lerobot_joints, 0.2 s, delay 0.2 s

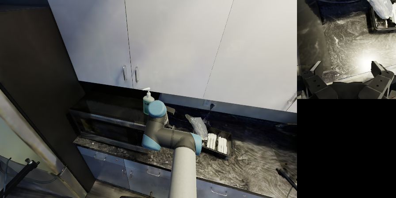R joints -192 -112 116 -119 -95 13, 439 25 366, 40 -18 -90, -44 -90 -2, 85. Camera -80 84 992, 78 5 -62, 6 -100 0
{"j1.pos": -191.6, "j2.pos": -112.5, "j3.pos": 115.8, "j4.pos": -119.0, "j5.pos": -95.2, "j6.pos": 13.5, "grip.pos": 100}

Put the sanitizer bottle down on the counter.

{"j1.pos": -180.8, "j2.pos": -109.1, "j3.pos": 116.5, "j4.pos": -144.7, "j5.pos": -100.2, "j6.pos": 9.5, "grip.pos": 100}
